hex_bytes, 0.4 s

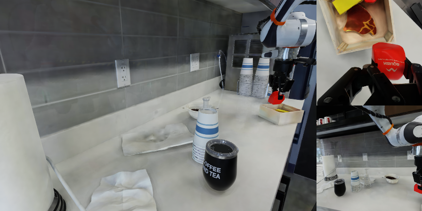R 546 236 826, -1 100 2, 2 2 -100, 40. Camera 373, -1 31 95, 100 2 0

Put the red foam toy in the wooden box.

90E7358A77FF7FA713FE1
